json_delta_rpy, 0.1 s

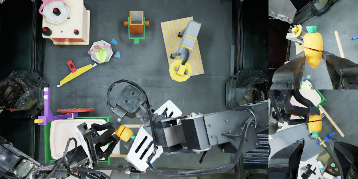R -103 -3 358, -19 42 -89, 68 -60 -43, 46. L -101 51 293, 36 -82 -44, -79 -2 -62, 29. Camera -3 0 852, 3 1 -100, 0 -100 -1

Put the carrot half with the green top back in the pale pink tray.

{"right": {"position": {"x": -2.2, "y": 3.3, "z": -6.2}, "rotation": {"roll": 0.1, "pitch": -0.1, "yaw": 0.2}, "grip": 0.79}, "left": {"grip": 0.28}}
